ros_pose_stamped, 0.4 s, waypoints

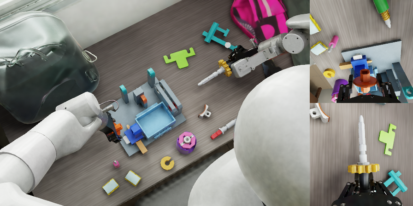R 367 -279 85, 34 45 -83, 91 6 41, 19. L 360 150 127, -5 -23 -97, 99 -15 -2, 47. Camera 52 198 1220, 27 -16 -95, -51 -86 0
right_pose: {position: {x: 0.3671, y: -0.2788, z: 0.0847}, orientation: {x: -0.619, y: -0.728, z: -0.295, w: 0.015}}
right_gripper: {position: 0.0191}
left_pose: {position: {x: 0.3605, y: 0.1503, z: 0.1270}, orientation: {x: 0.752, y: 0.649, z: -0.096, w: 0.071}}
left_gripper: {position: 0.0474}

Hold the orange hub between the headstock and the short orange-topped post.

right_pose: {position: {x: 0.3826, y: -0.2531, z: 0.0797}, orientation: {x: -0.583, y: -0.725, z: -0.365, w: -0.042}}
right_gripper: {position: 0.0000}
left_pose: {position: {x: 0.3776, y: 0.0817, z: 0.1370}, orientation: {x: 0.732, y: 0.678, z: -0.056, w: 0.041}}
left_gripper: {position: 0.0034}
